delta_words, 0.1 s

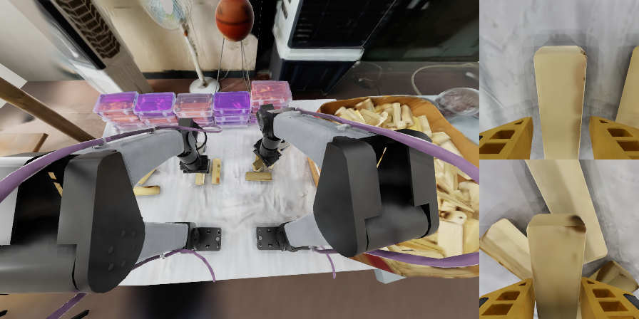R 102 509 232, 0 100 -1, 61 -1 -79, 30. L -163 527 194, 0 100 2, 100 0 1, 41. Camera 554, 0 91 42, 100 0 0

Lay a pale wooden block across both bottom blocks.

R left 32 up 35 away 2 tipaway 2 ccw 16 close 23 L left 24 up 81 away 3 tipaway 1 cw 7 open 13
